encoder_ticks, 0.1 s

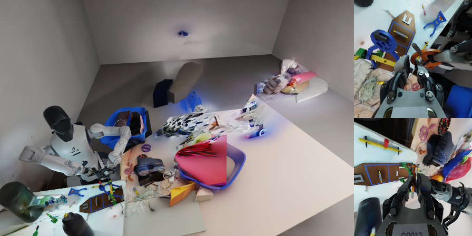R joints -133 87 133 -90 -70 -19 -40, 371 109 298, -8 57 -82, -5 82 58, 9. L joints 5 -34 -6 -94 -17 -38 -64, 425 137 268, -3 -63 -78, -94 -24 23, 10. Camera 1532 217 1658, -66 42 -62, 53 85 0
534,3040,3566,1020,1252,1827,1590,9,2105,1656,1982,977,1860,1611,1324,10

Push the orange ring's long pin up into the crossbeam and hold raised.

534,3039,3566,1018,1252,1829,1592,0,2106,1656,1982,977,1860,1611,1324,0
